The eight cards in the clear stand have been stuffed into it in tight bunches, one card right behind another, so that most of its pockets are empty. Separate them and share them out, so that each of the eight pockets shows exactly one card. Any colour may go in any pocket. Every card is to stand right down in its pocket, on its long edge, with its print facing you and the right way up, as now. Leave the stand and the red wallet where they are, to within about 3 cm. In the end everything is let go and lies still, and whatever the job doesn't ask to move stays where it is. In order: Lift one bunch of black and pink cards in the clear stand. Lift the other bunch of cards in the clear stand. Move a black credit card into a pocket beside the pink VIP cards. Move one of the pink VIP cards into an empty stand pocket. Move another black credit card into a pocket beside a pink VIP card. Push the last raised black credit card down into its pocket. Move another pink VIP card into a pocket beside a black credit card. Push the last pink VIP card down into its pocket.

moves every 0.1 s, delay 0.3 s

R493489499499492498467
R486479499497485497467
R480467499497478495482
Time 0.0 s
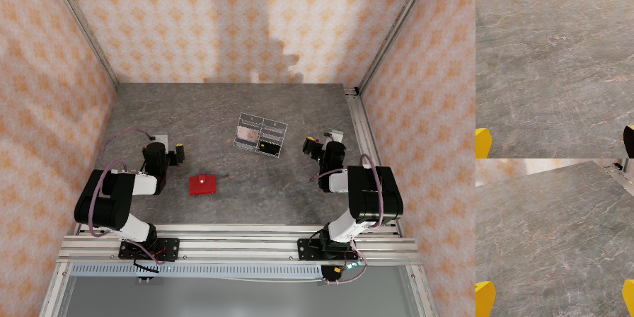C561 R584719392511540591598513483093 L429721387491547588600502508093

R477457501498474494500
R473460501497471493500
R470468497494470493500
R462478497493470493485
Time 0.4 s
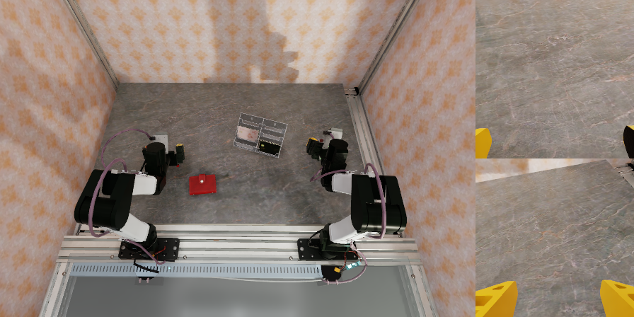C561 R581714392502542591599511493060 L429721387491547588600502508093

R456482498493469493485
R451487500494470493492
R446490502495470494500
R457496501495477495500
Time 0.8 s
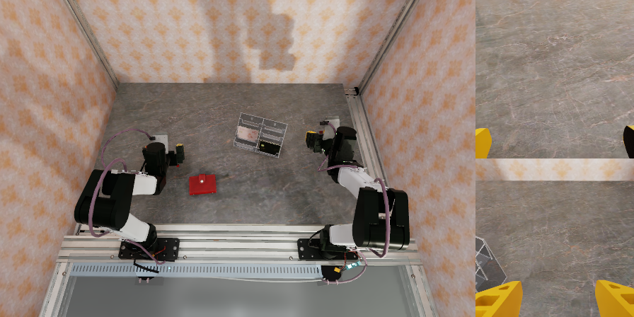C561 R573704394480547586598506520046 L429721387491547588600502508093

R459500502495477495500
R458498503495477495500
R463495504497480496500
R460494503497479496500
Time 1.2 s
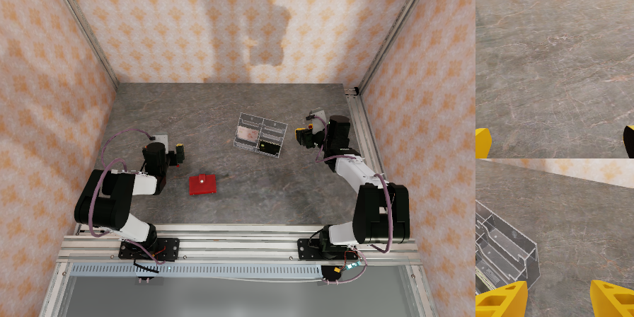C561 R560701395465552578592503540046 L429721387491547588600502508093

R458495502497477496500
R463495502497480497500
R461496502497479497500
R458497501496478496500
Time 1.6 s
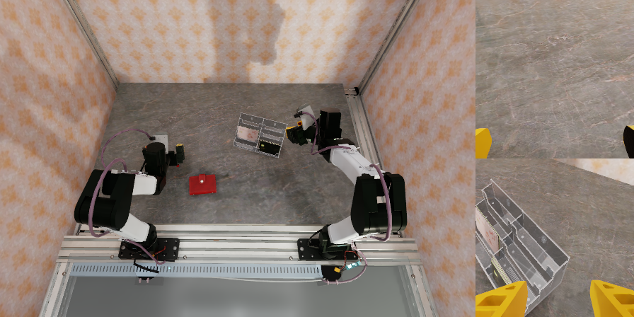C561 R550701398454557568583501555046 L429721387491547588600502508093

R463497502497480497500
R460501502497480497500
R460505502496480497500
R459505505496481498500
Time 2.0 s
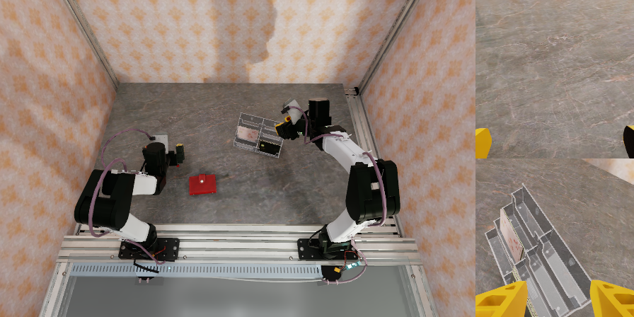C561 R538700401445560558572499569046 L429721387491547588600502508093

R456506505496480498500
R457507504496480498500
R458506505496480498500
R460508502495481498500
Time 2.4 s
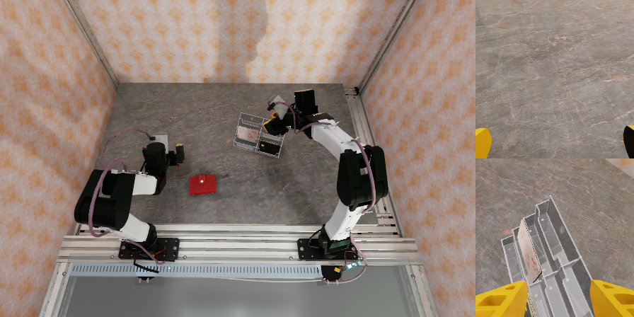C561 R527702404439564547560499580046 L429721387491547588600502508093

R466509500495483498500
R471508498495486498500
R475508496496487499500
R480506494496489500500
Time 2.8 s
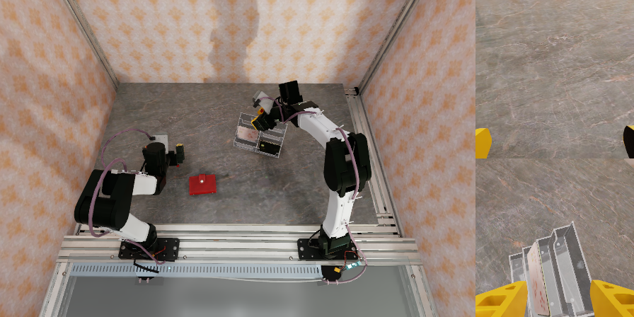C561 R515704409434567536547499588046 L429721387491547588600502508093

R484507494496491500500
R486507494497493501500
R486507495497494501500
R486507496497494501500
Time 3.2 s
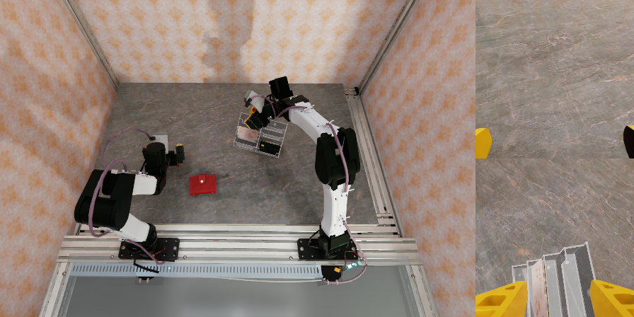C561 R508706410433569528539500592046 L429721387491547588600502508093

R486507497498494501500
R487506497498495501500
R489505496498495502500
R490503497498495502500
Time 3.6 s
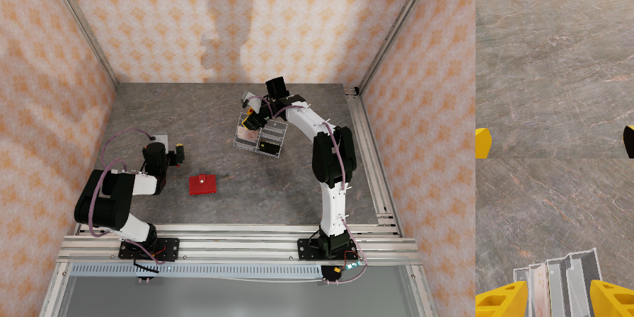C561 R506708411433570527538500593046 L429721387491547588600502508093

R492501497499496502500
R492499497499496502500
R492499496499496502500
R492499496499496502500
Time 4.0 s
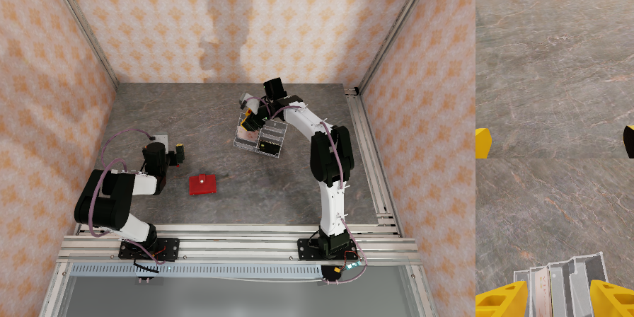C561 R505709411433570525537501593046 L429721387491547588600502508093

R493500496499496502500
R496501497499497501500
R499502497
hold
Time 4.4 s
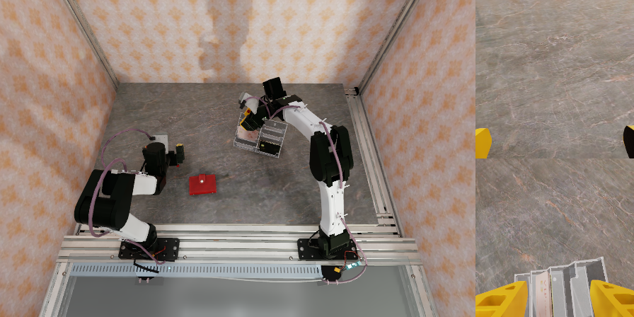C561 R503709411432569524535501594046 L429721387491547588600502508093

hold
hold
hold
hold
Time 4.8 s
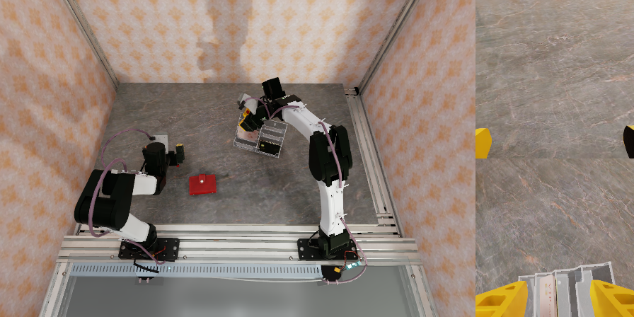C561 R503709410431569522533502594046 L429721387491547588600502508093

R500504495500499500500
R499507491
R499508490500498500500
R499507490
R498500494503498501500
R498499494503498502500
R498495496504498502500
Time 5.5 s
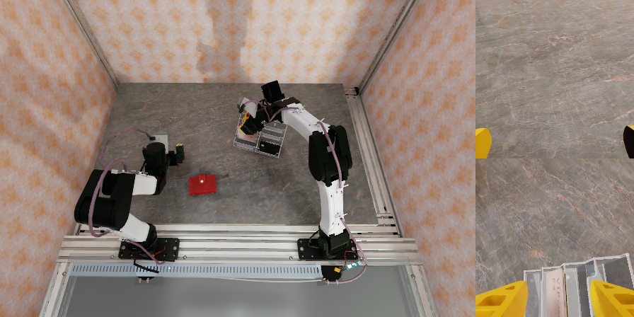C561 R503713407432571519532505595046 L429721387491547588600502508093

R498496497504499502500
R498496498505499502500
R498497498505499502500
R498494499505499502500
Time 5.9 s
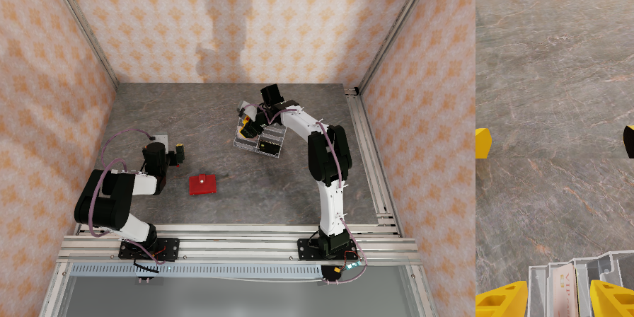C561 R503716405432571517531506595046 L429721387491547588600502508093

R498490501505500502500
R498489501504500502500
R498489500504500502500
R498490500504500502500
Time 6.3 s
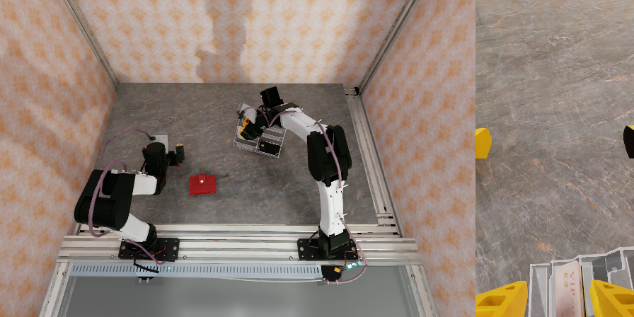C561 R503718405432571517530506595046 L429721387491547588600502508093

R499490500504500502500
R499489500504500502500
R499487501503500502500
R499487502503500502500
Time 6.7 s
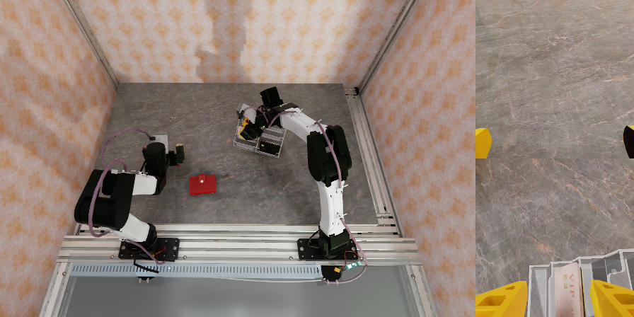C561 R503718405432571518530505595046 L429721387491547588600502508093

R499490501
R500496501
hold
hold
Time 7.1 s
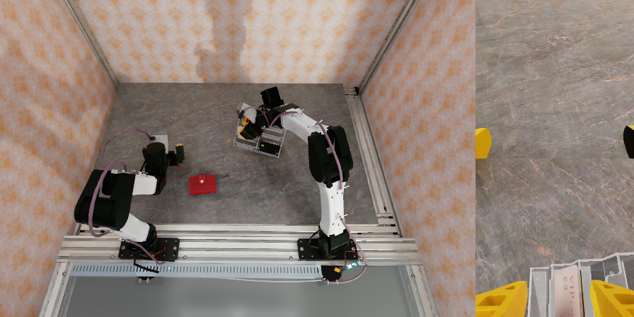C561 R502716405431569519530503595046 L429721387491547588600502508093

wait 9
R500504499
R500507499
R500508499
R501511500
R501514499
R501514499
R500512499
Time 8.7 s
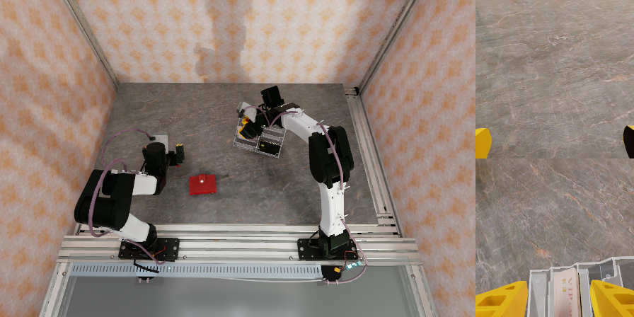C561 R502715405430569520529502596046 L429721387491547588600502508093

R500509500
R500509501
R500509500
R500509500
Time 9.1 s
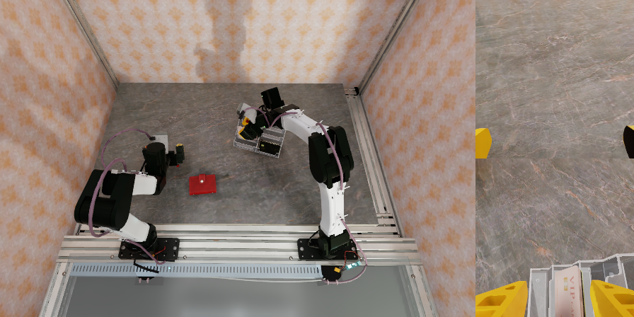C561 R502716405430569520529502596046 L429721387491547588600502508093

R500509500
R501509500
R500508500
R500508499
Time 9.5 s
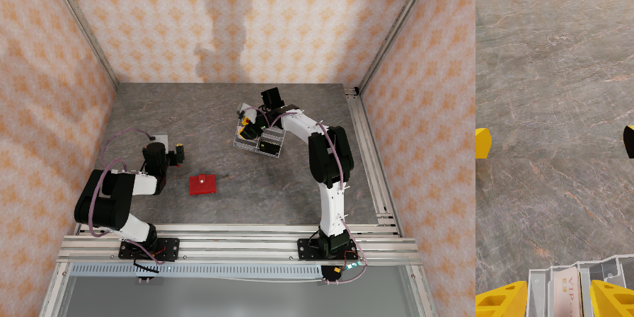C561 R502716405430568520529502596046 L429721387491547588600502508093

R500507499
R501505499
hold
hold
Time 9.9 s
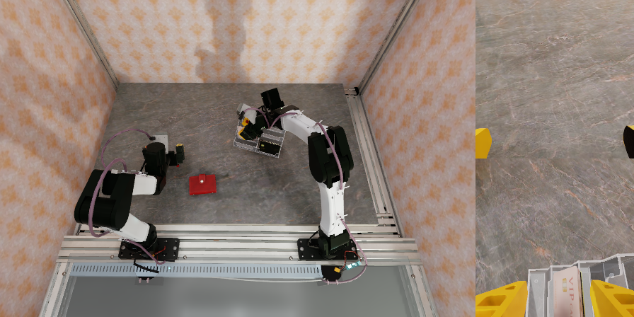C561 R502718405430569520529502596046 L429721387491547588600502508093

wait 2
R500499500500500500495
R500499500500500500495
R500500500500500500495
R500500500500500500495
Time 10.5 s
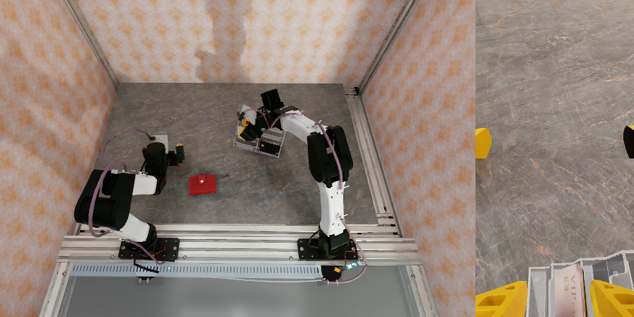C561 R502718405430569520529503596045 L429721387491547588600502508093

R500499500500500500495
R500499500500500500495
R500500500500500500495
R500499500500500500495
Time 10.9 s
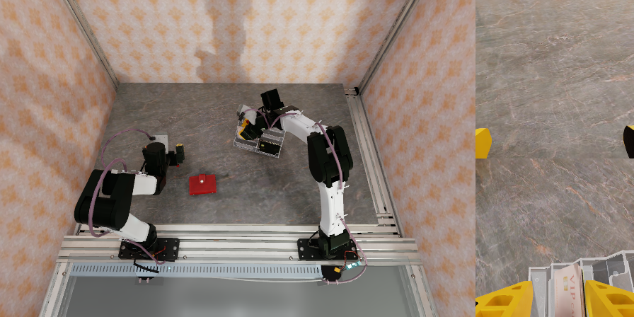C561 R502718405430569520529503596036 L429721387491547588600502508093

R500500500500500500495
R500500500500500500495
R500500500500500500495
R500500500500500500495
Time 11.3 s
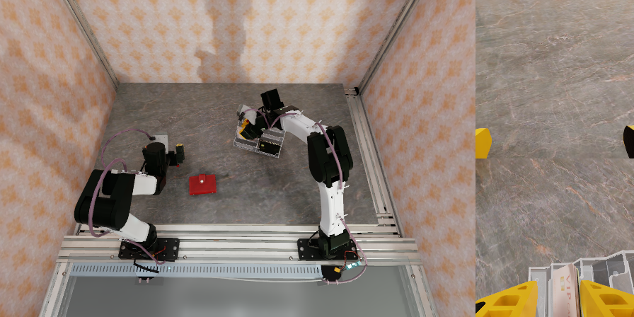C561 R502718405430569520529503596030 L429721387491547588600502508093

R500500500500500500495
R500500500500500500495
R500500500500500500495
R500500500500500500495
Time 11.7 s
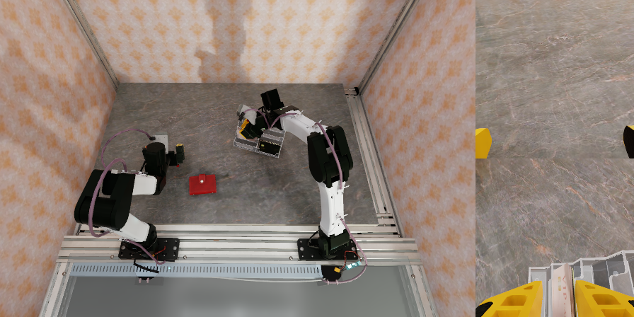C561 R502718405430569520529503596023 L429721387491547588600502508093

R500500500500500500495
R500500500500500500495
R500500500500500500495
R500500500500500500495
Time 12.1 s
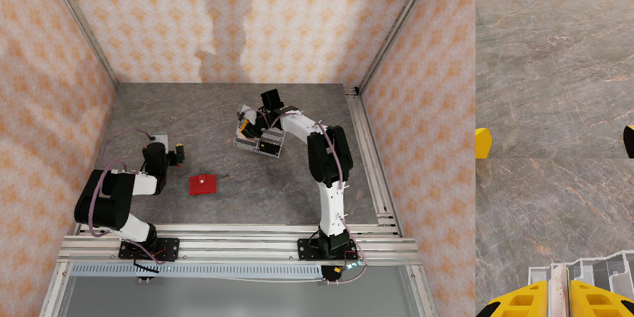C561 R502718405430569520529503596016 L429721387491547588600502508093

R500499500500500500495
R500500500
hold
hold
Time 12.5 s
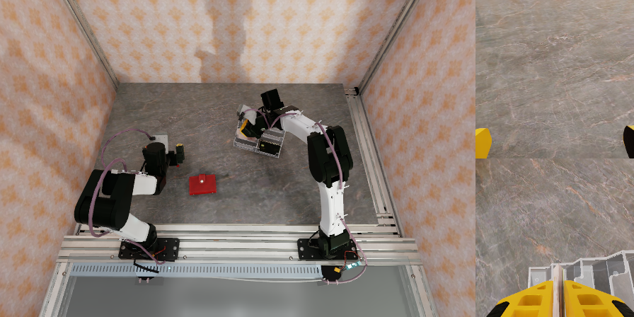C561 R502718405430569520529503596006 L429721387491547588600502508093

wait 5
R500496501
R500492501
R500488502
R500483502
R500477502
R501473502
R501470501
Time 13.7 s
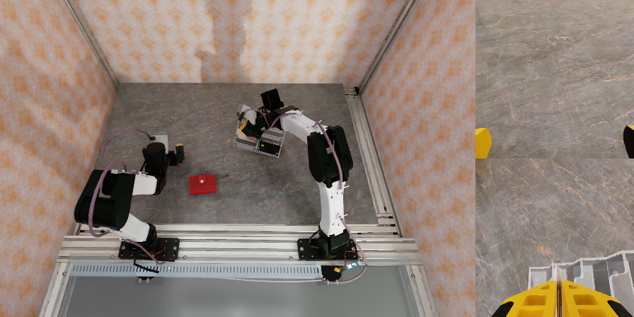C561 R502718405430569519529503596003 L429721387491547588600502508093

R501466501
R502461501
R502457501
R504457502
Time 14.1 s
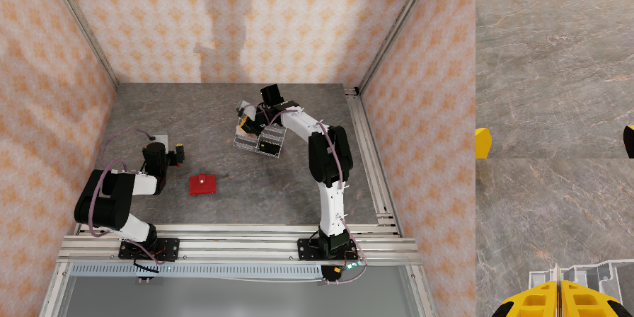C561 R502712406430569519529503596003 L429721387491547588600502508093

R505459502
R508468507
R510478511
R512493515495500499500
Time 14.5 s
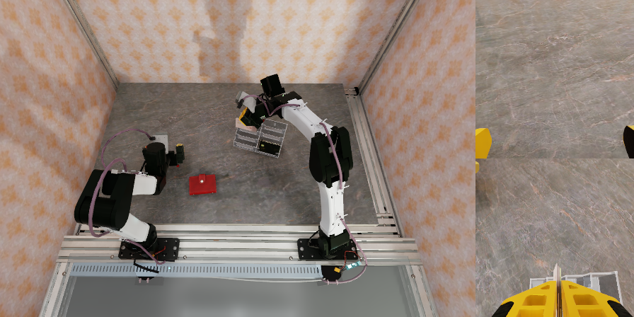C561 R501703408430568520529502596003 L429721387491547588600502508093

R513504514493500498500
R511506510493499499500
R510505506495499499500
R507502504496498500500
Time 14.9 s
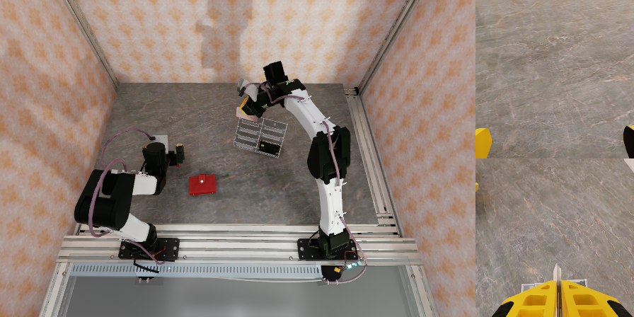C561 R502695413429567521531502595003 L429721387491547588600502508093

R506500504498498500500
R505499504
R506502501
R505504500
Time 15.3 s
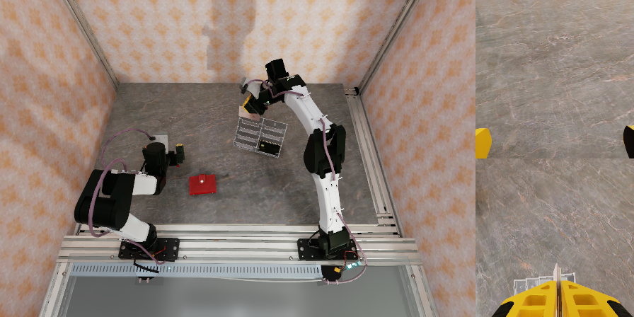C561 R504698417430569518531506595003 L429721387491547588600502508093

R505505501
R504504500
R504504500
R504505500
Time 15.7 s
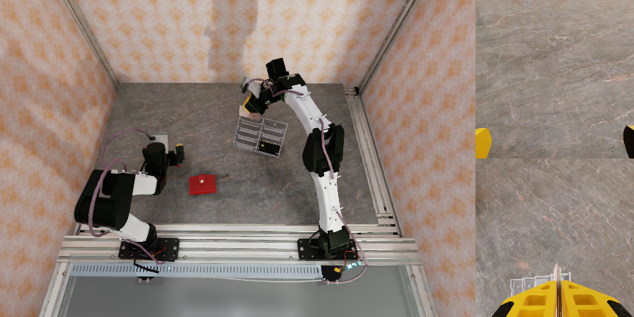C561 R505698418430569517531507595003 L429721387491547588600502508093

R504504500
R504504500
R503502501
R502502500
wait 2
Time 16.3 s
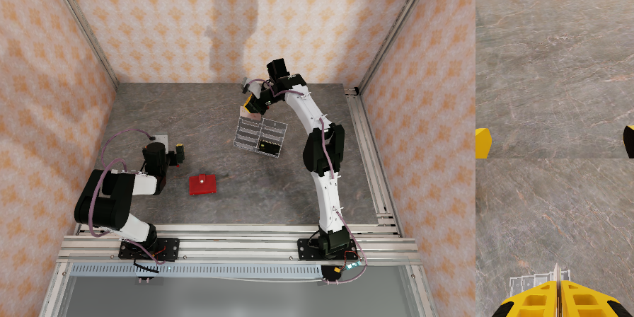C561 R506699418430569517530507595003 L429721387491547588600502508093

hold
hold
R500504500
R501507500
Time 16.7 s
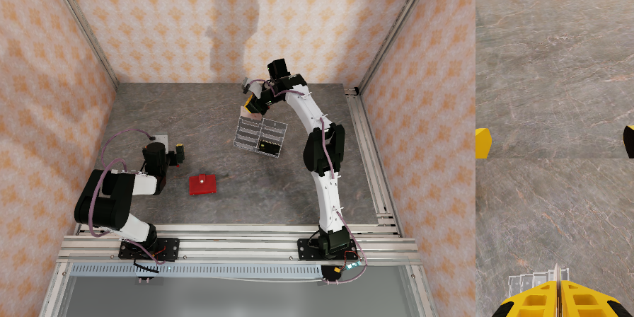C561 R506699418429569517529507595003 L429721387491547588600502508093

R501507501
R501505502
R500503504
R501505503
R500501504
R500498504503501501500
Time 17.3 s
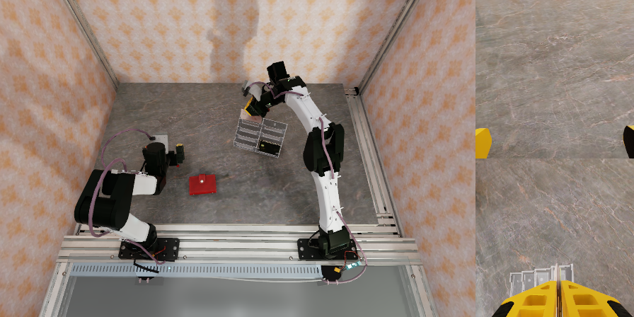C561 R506704417430570514529510595003 L429721387491547588600502508093

R500496504504501501500
R500498504503501501500
R500495504503501501500
R500497502503501500500
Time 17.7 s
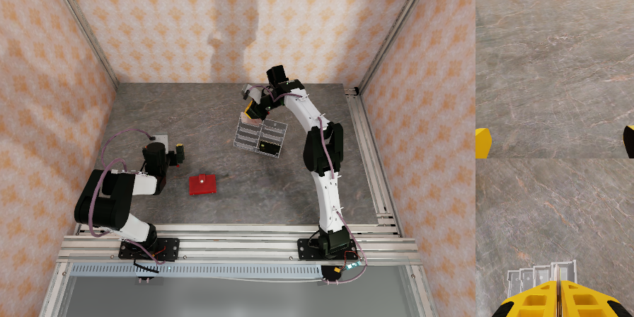C561 R507707417430570514529511595003 L429721387491547588600502508093

R501501501
hold
R500500500500500500500
R500500500500500500500
